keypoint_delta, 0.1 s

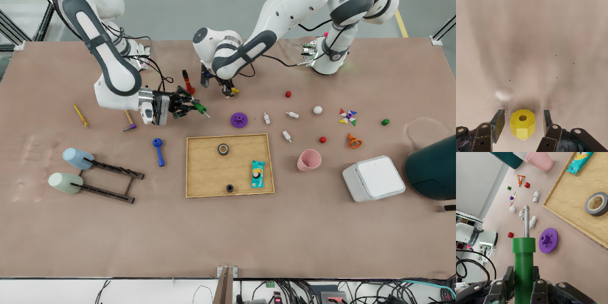R -147 763 486, 86 47 19, -32 79 -53, 24. L 4 914 666, 34 94 0, 2 -1 100, 48. Camera 933, -2 94 34, 100 2 0

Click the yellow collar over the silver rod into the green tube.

R500500500493518487507482512 L498499499501501495502500504
